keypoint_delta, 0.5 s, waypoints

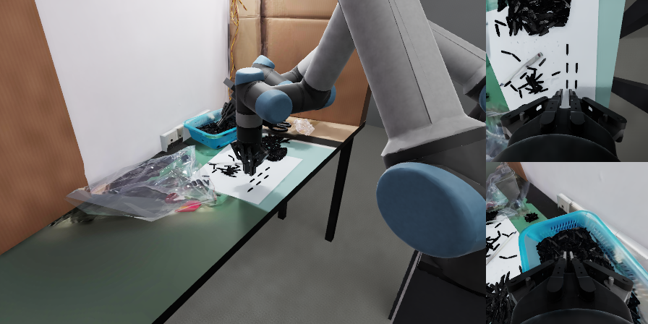R -86 483 1140, -60 76 -24, -37 0 93, 5. L 19 496 809, 1 100 2, 80 0 -60, 15. Camera 549, 0 50 86, 100 0 0

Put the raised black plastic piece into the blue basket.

R500503504504500487494500514 L503506498498499498498499498
